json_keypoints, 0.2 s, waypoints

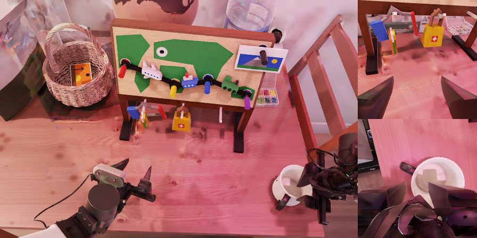R 235 -328 109, 10 24 -96, 98 -21 5, 35. L 297 84 123, 84 -39 -37, -37 -92 12, 64. Camera 0 4 849, 52 -3 -85, -1 -100 3
{"right": {"points": [223.3, -357.2, 224.7, 208.2, -322.1, 107.6, 262.3, -333.9, 110.3]}, "left": {"points": [195.8, 130.8, 167.3, 281.0, 45.2, 127.8, 312.4, 122.2, 117.5]}}

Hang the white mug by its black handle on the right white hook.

{"right": {"points": [220.9, -359.4, 223.3, 202.5, -329.0, 105.5, 256.3, -340.5, 106.9]}, "left": {"points": [189.3, 164.1, 176.4, 263.2, 71.3, 130.3, 300.6, 146.4, 117.2]}}
